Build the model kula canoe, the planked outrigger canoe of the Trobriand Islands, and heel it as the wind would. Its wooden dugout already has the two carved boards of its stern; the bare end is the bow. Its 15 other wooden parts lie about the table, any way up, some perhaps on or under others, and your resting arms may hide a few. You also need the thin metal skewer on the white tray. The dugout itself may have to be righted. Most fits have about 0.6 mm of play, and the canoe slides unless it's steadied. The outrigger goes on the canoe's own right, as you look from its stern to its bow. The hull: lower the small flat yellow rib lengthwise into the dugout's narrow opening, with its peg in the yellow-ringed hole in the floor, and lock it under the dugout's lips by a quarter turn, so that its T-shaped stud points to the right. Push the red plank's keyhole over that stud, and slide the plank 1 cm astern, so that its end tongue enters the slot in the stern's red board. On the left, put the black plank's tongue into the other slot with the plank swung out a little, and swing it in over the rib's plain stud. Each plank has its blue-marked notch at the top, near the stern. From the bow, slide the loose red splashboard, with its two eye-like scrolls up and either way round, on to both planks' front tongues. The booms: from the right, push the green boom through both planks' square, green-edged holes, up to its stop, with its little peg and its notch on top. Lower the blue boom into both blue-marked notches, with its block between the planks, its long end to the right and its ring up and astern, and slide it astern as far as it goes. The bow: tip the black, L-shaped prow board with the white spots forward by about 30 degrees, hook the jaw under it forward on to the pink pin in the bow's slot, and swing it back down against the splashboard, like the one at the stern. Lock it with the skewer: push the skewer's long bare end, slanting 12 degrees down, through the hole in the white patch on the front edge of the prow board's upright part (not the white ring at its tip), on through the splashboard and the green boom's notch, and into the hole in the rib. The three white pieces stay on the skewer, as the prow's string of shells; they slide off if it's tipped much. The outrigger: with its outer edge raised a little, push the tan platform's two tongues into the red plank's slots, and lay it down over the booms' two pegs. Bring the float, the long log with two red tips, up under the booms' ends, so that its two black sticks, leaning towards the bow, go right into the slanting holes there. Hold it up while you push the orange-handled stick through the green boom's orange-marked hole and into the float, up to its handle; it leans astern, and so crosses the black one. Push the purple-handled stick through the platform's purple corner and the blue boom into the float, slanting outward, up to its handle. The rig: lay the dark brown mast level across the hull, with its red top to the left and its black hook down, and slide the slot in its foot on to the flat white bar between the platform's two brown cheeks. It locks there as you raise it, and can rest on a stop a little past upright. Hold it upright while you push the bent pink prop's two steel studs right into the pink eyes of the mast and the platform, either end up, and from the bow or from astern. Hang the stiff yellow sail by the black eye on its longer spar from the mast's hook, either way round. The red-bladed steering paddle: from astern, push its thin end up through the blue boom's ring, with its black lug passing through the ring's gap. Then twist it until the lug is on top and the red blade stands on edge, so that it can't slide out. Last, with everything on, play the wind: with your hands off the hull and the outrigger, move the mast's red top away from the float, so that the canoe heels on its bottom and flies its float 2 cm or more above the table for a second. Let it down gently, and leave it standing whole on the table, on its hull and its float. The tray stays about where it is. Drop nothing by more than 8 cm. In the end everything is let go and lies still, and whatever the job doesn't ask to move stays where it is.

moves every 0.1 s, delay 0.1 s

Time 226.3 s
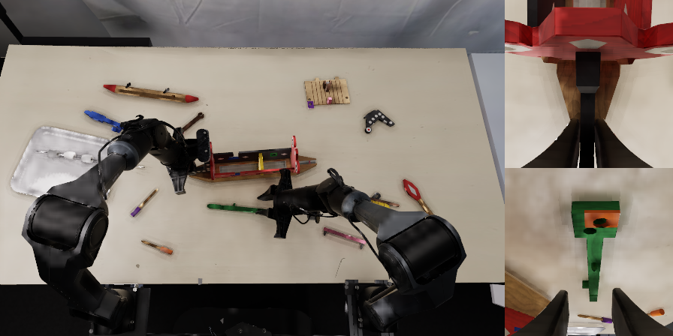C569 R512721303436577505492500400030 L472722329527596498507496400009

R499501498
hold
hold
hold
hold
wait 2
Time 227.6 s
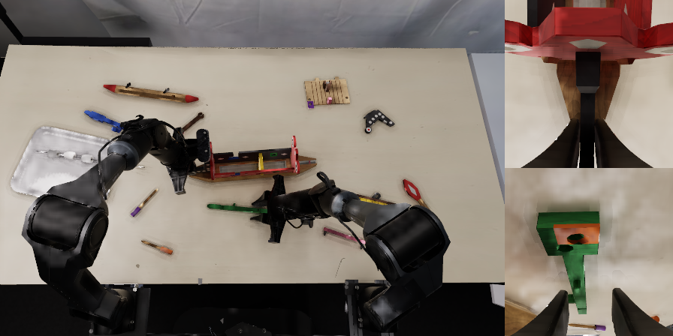C569 R508726301436576502494497400030 L472722329527596498507496400009

R490509509
R492507508
R495503508
R497500507
R499501506
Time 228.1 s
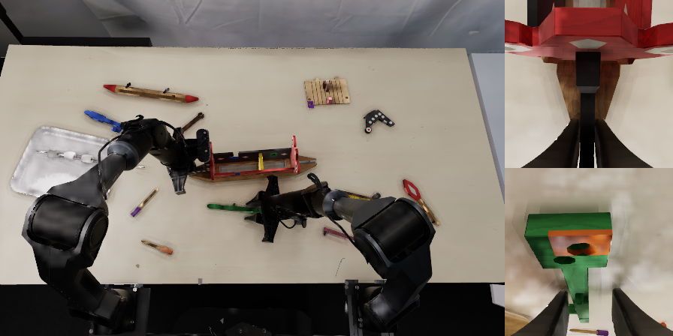C569 R505729302435576502493497400030 L472722329527596498507496400009

R500501506
R500501505
R500501505
R501501505501501499469
R501501504501501499470
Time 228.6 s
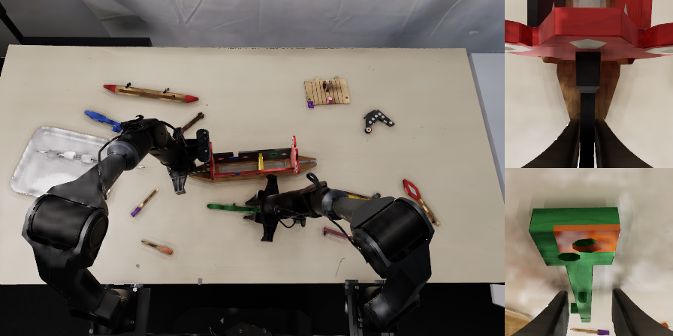C569 R504729302435576503493498400023 L472722329527596498507496400009

R501501502501501499485
R502501501500501499490
R502501501500501499490
R501501500500500499490
R501488500
R501476500
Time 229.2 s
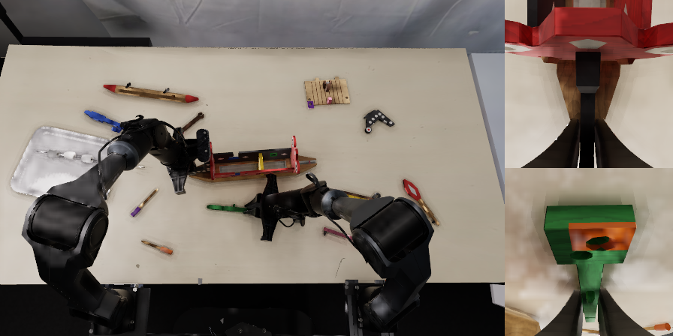C569 R504729303436576504493499400010 L472722329527596498507496400009

R500478500
R498484499
R498490499
R497491500
R497491500
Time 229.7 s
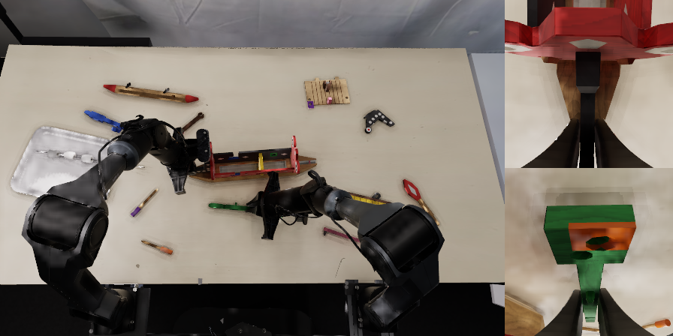C569 R505726303438578504492499400010 L472722329527596498507496400009

R497491500500500503490
R497493500
R498495499
R498497499
R499498499
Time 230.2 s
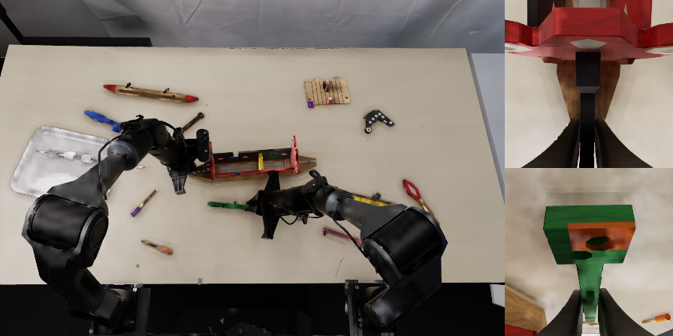C569 R505724303437577504492499400010 L472722329527596498507496400009

hold
hold
hold
hold
R498497495504492499490
R496494490508485499490
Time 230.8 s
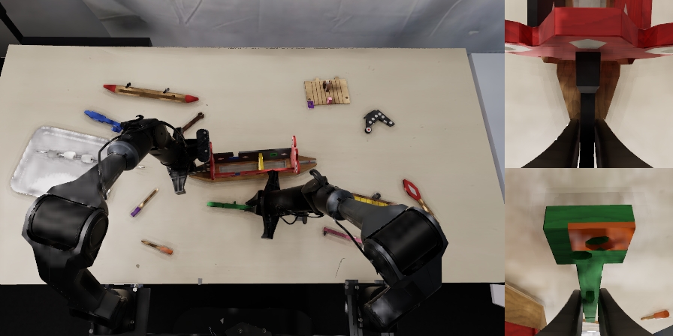C569 R504724303436577504493499400010 L472722329527596498507496400009

R495493485511479498490
R494493483512477498490
R495493482512476498490
R496493482512476497490
R497493483513476497490
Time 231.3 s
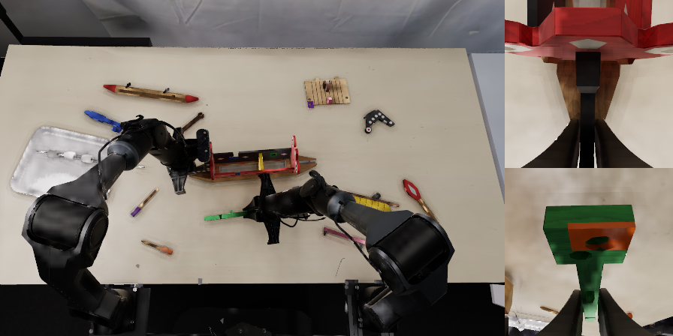C569 R503721298437578498519512402010 L472722329527596498507496400009

R497494483513476497490
R498494483513476498490
R499494484512476498490
R500495484512475497490
R501495485513475497490
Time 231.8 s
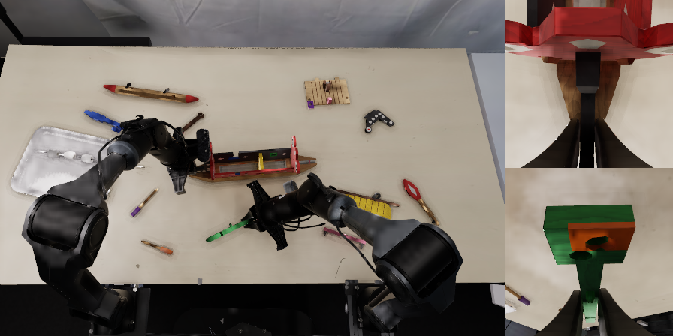C569 R503718292441581491548526416010 L472722329527596498507496400009

R502495485513476497490
R503496486513476497490
R503496487513476497490
R504496487513476497490
R505496488513476497490
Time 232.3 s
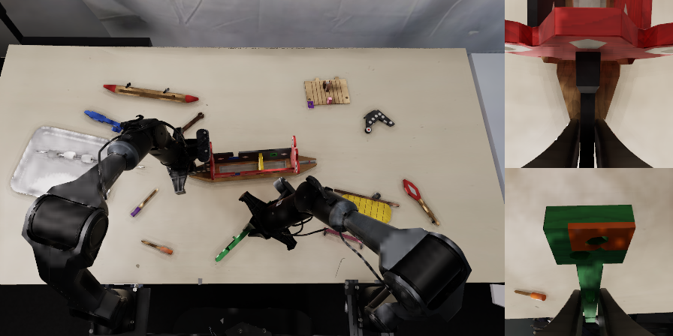C569 R505716287448585487573535441010 L472722329527596498507496400009

R505496488512476497490
R506496490512476497490
R506496490513476497490
R507497492513476497490
R507497492513476496490
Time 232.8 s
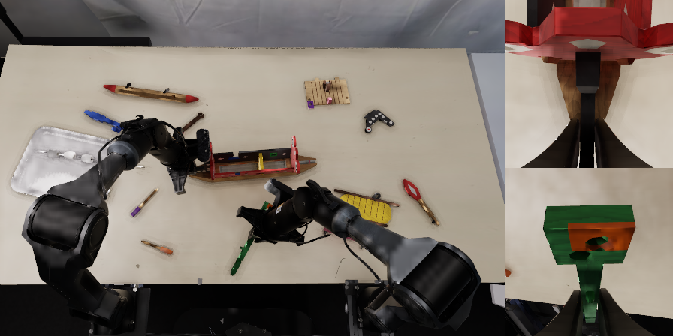C569 R508714283456589485588539473010 L472722329527596498507496400009

R508496494513476496490
R509496494513476496490
R509496496513475496490
R509496496513476496490
R509496498513476495490
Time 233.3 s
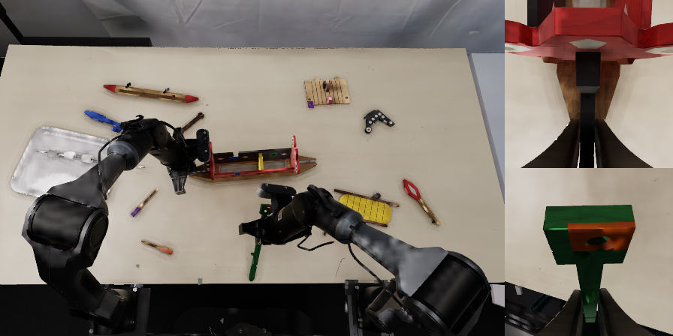C569 R512712281466593488593535508010 L472722329527596498507496400009

R510496499513476495490
R510495500513476495490
R510495501513476495490
R510495502513476495490
R510494503513477494490
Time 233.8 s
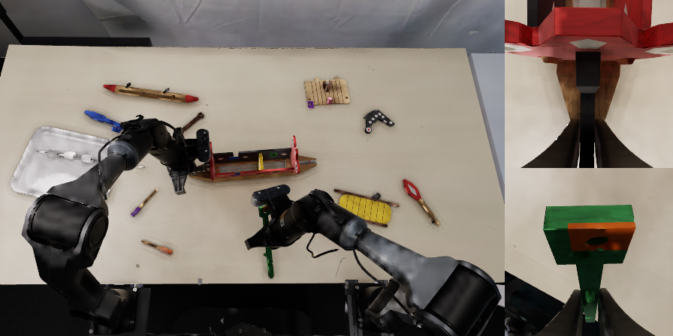C569 R517710281475597494587525542010 L472722329527596498507496400009

R506496502509483496490
R505497502509485496490
R505497503508485496490
R505497503508485496490
R506498503508484496490
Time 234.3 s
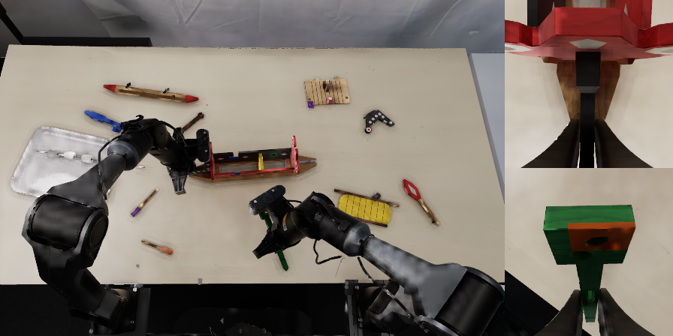C569 R521708282483598501577513562010 L472722329527596498507496400009

R506498504509483496490
R506499504509483495490
R503500502506488497490
R501501500503493498490
R499501499501496499490
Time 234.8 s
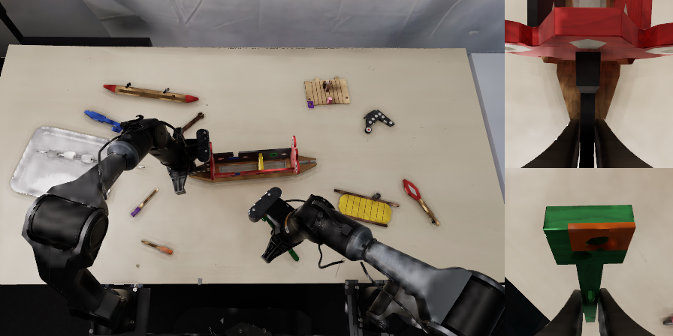C569 R524707283487599508565503576010 L472722329527596498507496400009

hold
hold
R498501500
hold
hold
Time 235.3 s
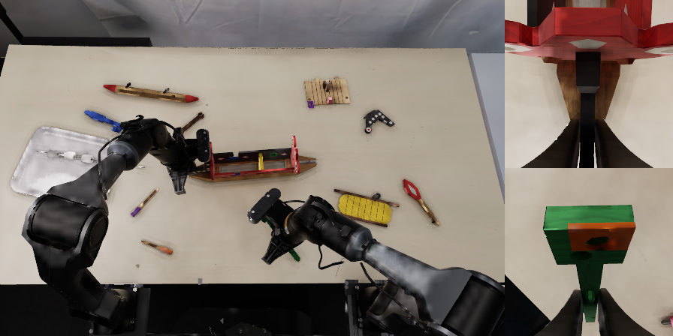C569 R524707283488599507564502577010 L472722329527596498507496400009

R503501502504493497490
R507501504507486494490
R510502506509481492490
R511503506509480491490
R512505506509479491490
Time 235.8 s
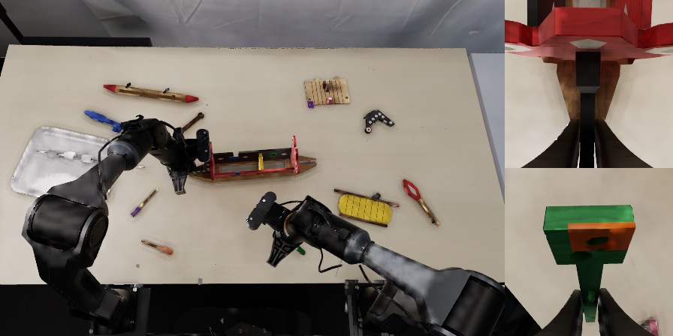C569 R525708285493599513550492586010 L472722329527596498507496400009

R512507505509479490490
R511507506508479490490
R509507507508479491490
R507507507508478491490
R507508506508478491490
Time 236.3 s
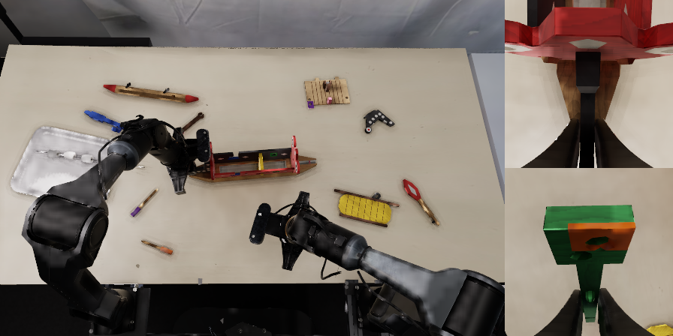C569 R530709287501597523520477595010 L472722329527596498507496400009

R506508506507478490490
R505508507507478490490
R504507506506478490490
R504507506506478490490
R504507506506478490490
